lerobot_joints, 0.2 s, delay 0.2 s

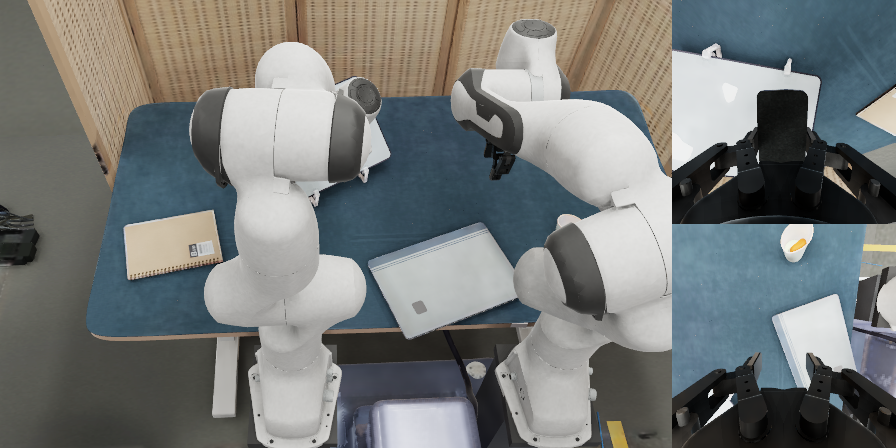R joints -14 -37 29 -155 20 120 42, 342 -152 270, 0 0 -100, -100 -4 0, 53. L joints 3 -9 -9 -155 60 157 33, 461 219 181, 40 32 -86, -66 75 -3, 51. Camera -523 176 1251, 59 -1 -81, -1 -100 0
{"right_j1.pos": -13.9, "right_j2.pos": -37.0, "right_j3.pos": 29.2, "right_j4.pos": -154.6, "right_j5.pos": 19.8, "right_j6.pos": 119.8, "right_j7.pos": 42.4, "right_grip.pos": 62, "left_j1.pos": 2.8, "left_j2.pos": -9.3, "left_j3.pos": -8.9, "left_j4.pos": -154.6, "left_j5.pos": 60.1, "left_j6.pos": 157.3, "left_j7.pos": 32.6, "left_grip.pos": 59}

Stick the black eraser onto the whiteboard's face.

{"right_j1.pos": -13.9, "right_j2.pos": -37.0, "right_j3.pos": 29.2, "right_j4.pos": -154.6, "right_j5.pos": 19.8, "right_j6.pos": 119.8, "right_j7.pos": 42.4, "right_grip.pos": 62, "left_j1.pos": 1.8, "left_j2.pos": 5.5, "left_j3.pos": -15.1, "left_j4.pos": -142.8, "left_j5.pos": 88.7, "left_j6.pos": 152.0, "left_j7.pos": 10.1, "left_grip.pos": 12}
